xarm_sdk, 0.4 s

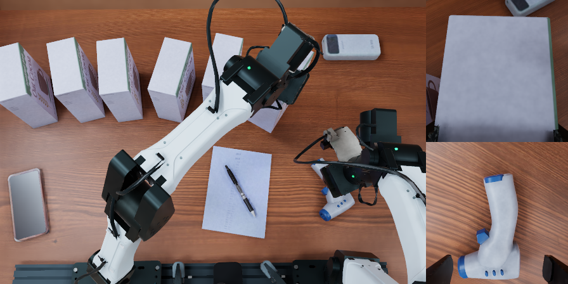R 216 -259 103, 13 5 -99, 40 -92 1, 69. L 410 -121 218, 50 -34 -80, -54 -84 2, 62. Camera 33 26 911, 31 0 -95, -1 -100 -1
right.set_servo_cartesian([216.3, -258.9, 103.3, 179.6, -7.9, 23.6])
right.set_gripper_position(625)
left.set_servo_cartesian([409.6, -121.4, 217.7, 178.9, -37.1, -32.2])
left.set_gripper_position(554)

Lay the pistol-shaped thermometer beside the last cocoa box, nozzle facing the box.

right.set_servo_cartesian([216.5, -257.2, 107.2, 179.9, -9.7, 24.1])
right.set_gripper_position(628)
left.set_servo_cartesian([425.9, -132.4, 169.1, 179.8, -37.8, -33.6])
left.set_gripper_position(175)
